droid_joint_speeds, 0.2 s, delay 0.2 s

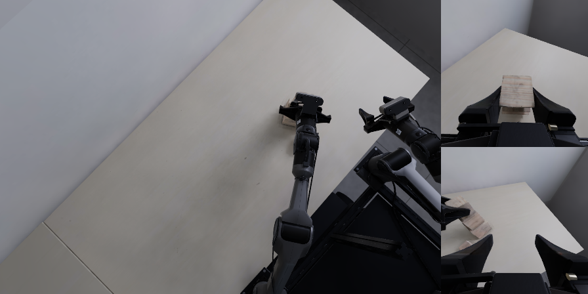R joints -16 27 -24 -6 41 5, 174 -369 221, 73 -27 -63, -33 -94 2, 83. L joints -57 134 -118 -1 29 0, 345 -240 176, 41 -65 -64, -84 -54 0, 49. Camera 297 211 1321, 12 -13 -98, -71 -70 0

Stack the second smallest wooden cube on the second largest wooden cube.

[0.00, 0.00, 0.00, 0.00, 0.00, 0.00, 0.16, 0.00, -0.01, 0.02, -0.01, -0.01, 0.01, 0.93]
